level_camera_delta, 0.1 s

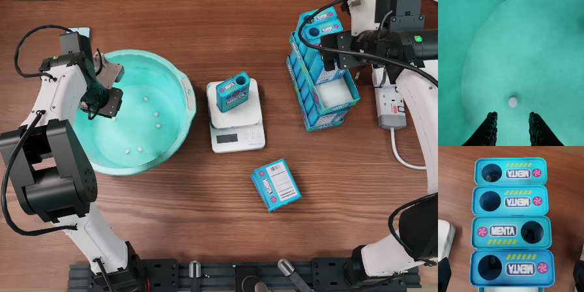R 241 663 427, -17 80 57, 96 1 28, 88. L -286 846 367, 2 99 11, 97 1 -25, 22. Camera 903, -2 95 30, 100 2 0

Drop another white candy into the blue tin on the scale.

R500500500500500500501 L499506492498499499500
